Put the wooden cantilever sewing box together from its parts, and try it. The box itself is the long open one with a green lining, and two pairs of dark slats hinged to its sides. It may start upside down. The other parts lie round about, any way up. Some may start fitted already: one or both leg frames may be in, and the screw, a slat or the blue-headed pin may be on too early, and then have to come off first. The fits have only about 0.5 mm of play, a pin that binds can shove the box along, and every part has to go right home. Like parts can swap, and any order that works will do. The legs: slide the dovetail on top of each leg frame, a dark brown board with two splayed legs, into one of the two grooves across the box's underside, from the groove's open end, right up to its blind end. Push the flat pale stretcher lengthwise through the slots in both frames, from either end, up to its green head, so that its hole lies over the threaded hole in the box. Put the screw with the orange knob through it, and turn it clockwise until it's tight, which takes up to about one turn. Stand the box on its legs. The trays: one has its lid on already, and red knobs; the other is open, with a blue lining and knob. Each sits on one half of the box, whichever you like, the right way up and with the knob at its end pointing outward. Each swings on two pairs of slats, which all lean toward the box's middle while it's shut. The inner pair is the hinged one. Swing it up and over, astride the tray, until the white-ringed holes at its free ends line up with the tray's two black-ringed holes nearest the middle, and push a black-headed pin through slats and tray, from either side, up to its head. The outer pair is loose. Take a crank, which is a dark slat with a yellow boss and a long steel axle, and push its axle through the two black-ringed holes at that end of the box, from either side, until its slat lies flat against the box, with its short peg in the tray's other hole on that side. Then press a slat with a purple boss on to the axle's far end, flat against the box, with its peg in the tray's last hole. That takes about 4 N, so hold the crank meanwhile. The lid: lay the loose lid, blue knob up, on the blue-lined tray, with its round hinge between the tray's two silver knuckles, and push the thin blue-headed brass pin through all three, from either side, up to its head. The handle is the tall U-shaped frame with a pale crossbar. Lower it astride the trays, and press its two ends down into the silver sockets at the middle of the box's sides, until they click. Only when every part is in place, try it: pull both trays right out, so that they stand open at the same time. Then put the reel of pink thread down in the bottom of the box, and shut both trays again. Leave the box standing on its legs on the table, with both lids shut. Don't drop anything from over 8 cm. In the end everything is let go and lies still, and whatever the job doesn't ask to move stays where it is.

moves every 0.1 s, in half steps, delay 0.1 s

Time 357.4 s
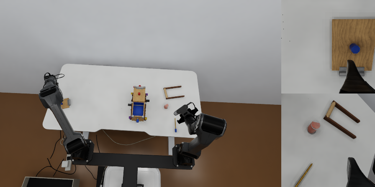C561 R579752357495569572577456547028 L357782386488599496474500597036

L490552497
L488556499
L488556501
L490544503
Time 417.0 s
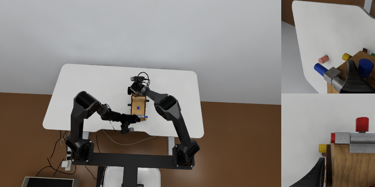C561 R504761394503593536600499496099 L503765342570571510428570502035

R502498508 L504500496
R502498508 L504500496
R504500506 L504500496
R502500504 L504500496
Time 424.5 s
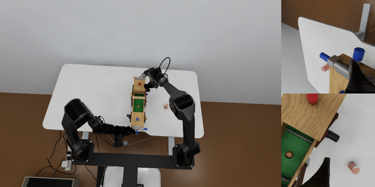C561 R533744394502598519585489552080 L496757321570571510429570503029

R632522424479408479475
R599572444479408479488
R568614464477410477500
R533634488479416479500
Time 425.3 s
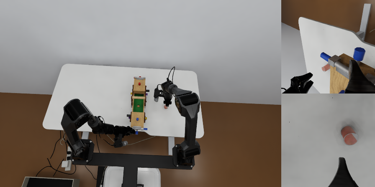C561 R557769380516599498511500599051 L496757321570570510429570504029

R495524510500484496500
R495508512504492500500
R495504510504494502500
R494504508
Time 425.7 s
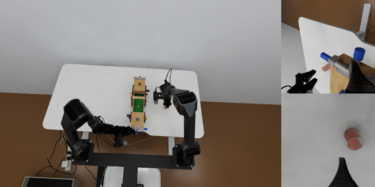C561 R557773380518598498503501600051 L496757321570570510429570504029

R494504506
R496504504
R498504500
hold
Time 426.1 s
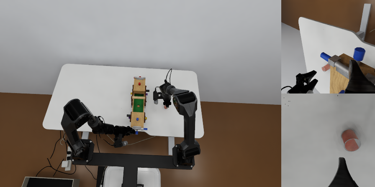C561 R557774381518598500501500600051 L496757321570570510429570504029

hold
hold
hold
R502512498
R504522500
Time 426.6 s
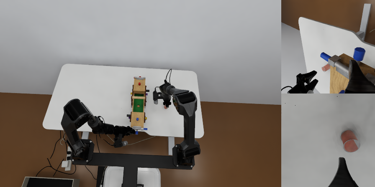C561 R557774381518598500501500600051 L496757321570570510429570504029

R508540500
R510552499
R512558499
R514558499
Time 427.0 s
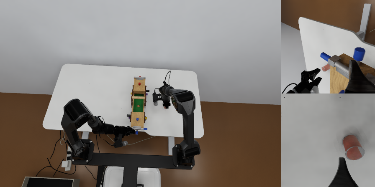C561 R557780381518598500498500600051 L496757321570570510429570504029

R514546501
R514536501
R510520501
R508508504
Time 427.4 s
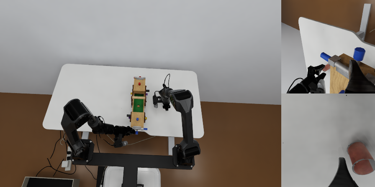C561 R558788380518598499498501600051 L496757321570570510429570504029

R506500504
R506498504
R506500502
R506500502
R506500502
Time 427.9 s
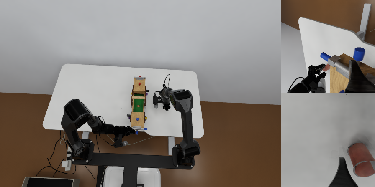C561 R558789380518598500499500600051 L496757321570570510429570504029

R504498502
hold
hold
hold
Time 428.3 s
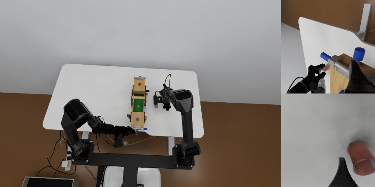C561 R559789380518598500500500600051 L496757321570570510429570504029

hold
R500500500500500498460
R500500500500500498460
R498500500500500498464
R496500502500500500471
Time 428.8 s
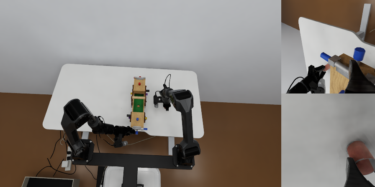C561 R559789381518598500500500600030 L496757321570570510429570504029

R498500500500500500471
R498500500500500500471
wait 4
R500484500
R500470500
R500436500500496500490
R500408500500490500490
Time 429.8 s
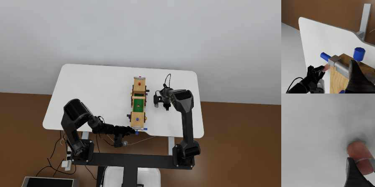C561 R559785381519598501500499600030 L496757321570570510429570504029

R500374494498474500490
R501354488496460500490
R501340484496448500490
R501336484496442500490
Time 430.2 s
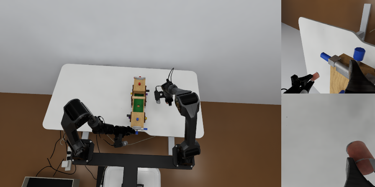C561 R559762383518598506482498598030 L496757321570570510429570504029

R497336480496440498490
R493336482496438498490
R454356473496438500490
R416380459496436500490
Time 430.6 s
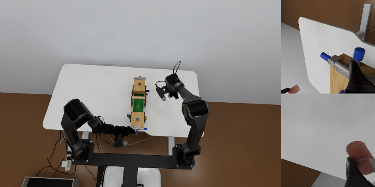C561 R558739382517598510455499589030 L496757321570570510429570504029

R375430445496436500490
R354466436498438500490
R344488435498440502490
R344494435498440500490
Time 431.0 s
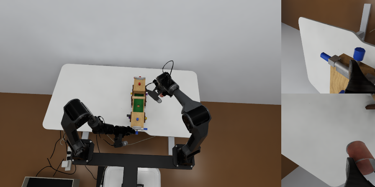C561 R538727375513598514427500568030 L496757321570570510429570504029

R348502437498440500490
R350510438498438500490
R377554451500440498490
R402594464500440498490
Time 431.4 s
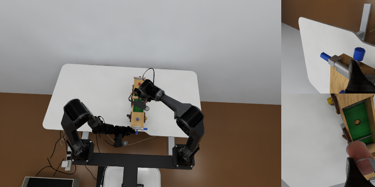C561 R513728364507598516408500540030 L496757321570570510429570504029

R443604485502454500490
R476598499500468500490
R494566506502484500490
R501544510502492500490
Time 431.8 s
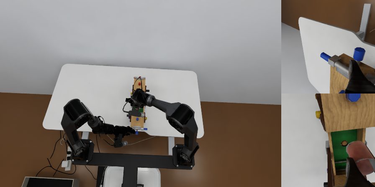C561 R502745360503599517401500516030 L496757321570570510429570504029

R504524508
R504514506
R506508502
R506506502
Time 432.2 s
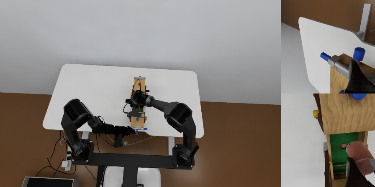C561 R502747361503598518401500515030 L496757321570570510429570504029

R506506502
R506506502
R504504500
hold
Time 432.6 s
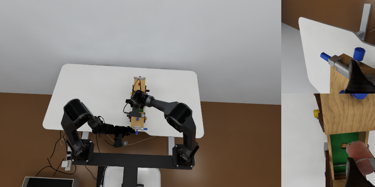C561 R503748361503598518401500515030 L496757321570570510429570504029

hold
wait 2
R502510504
R502520506
R503540510
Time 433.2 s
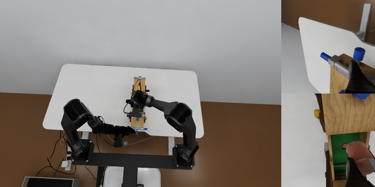C561 R503749361503598518401500515030 L496757321570570510429570504029

R501556510
R501566512
R501568514
R501562512
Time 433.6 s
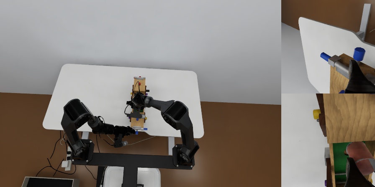C561 R503758363503598517401501513030 L496757321570570510429570504029

R499554512
R498538508
R498526506
R498514504
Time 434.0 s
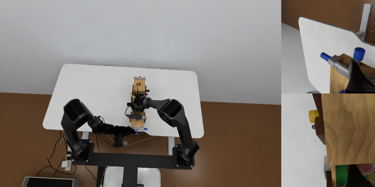C561 R504767364503598517401501513030 L496757321570570510429570504029

R498506502
hold
hold
hold
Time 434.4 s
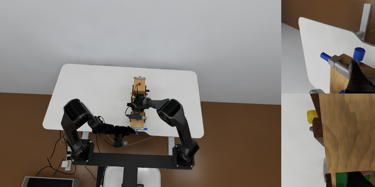C561 R504768365503598518401501514030 L496757321570570510429570504029

hold
R500498500500502500514
R500498500500500500509
R500500500500500500507
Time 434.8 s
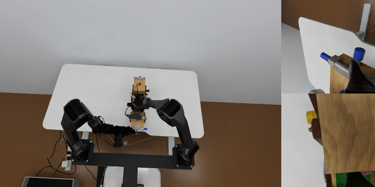C561 R504768365503598518401500515039 L496757321570570510429570504029

hold
hold
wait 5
R500484498 L500504500506500500509
R500470494 L498508502510500499509
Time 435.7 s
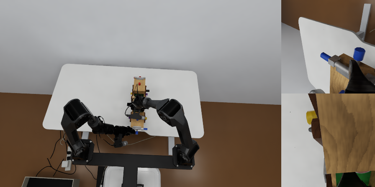C561 R504768365503598518401500515039 L496757321570570510429570504031

R497440488 L498506502508500500505
R499414484 L502504500
R499390476 L504504496
R494374472498502502500 L504504496
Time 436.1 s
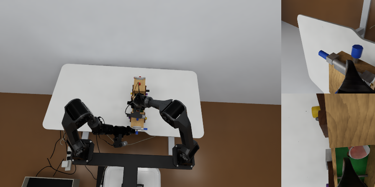C561 R504757364503598519401501515039 L495757322570570513429570506038

R493372482499530510500 L504504496
R494376494499558518500 L504502496
R497400514499580524500 L504502496
R498420530498590528500
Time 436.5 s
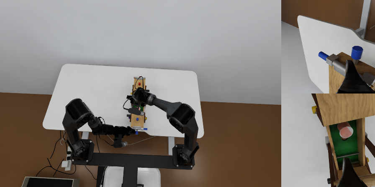C561 R504740364502598520405495532039 L495758321570570512429570506038

R501440546498594528509
R503452556498596528509
R504466564498596528516
R504480566498596528512
